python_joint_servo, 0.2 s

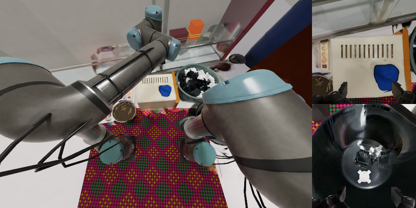R joints 16 -97 132 -125 -90 21, 227 -571 94, -1 0 -100, 100 -8 -1, 87. L joints 56 -75 86 -100 -90 -216, 565 31 241, 0 1 -100, 4 -100 -1, 87. Camera 67 9 747, 38 1 -93, 2 -100 -1
right.servo_j([0.279, -1.686, 2.300, -2.184, -1.576, 0.361])
right.gripper.move(0.087)
left.servo_j([0.978, -1.316, 1.493, -1.739, -1.565, -3.771])
left.gripper.move(0.087)

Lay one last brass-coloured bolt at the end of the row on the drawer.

right.gripper.move(0.088)
left.servo_j([0.978, -1.319, 1.489, -1.736, -1.567, -3.771])
left.gripper.move(0.088)
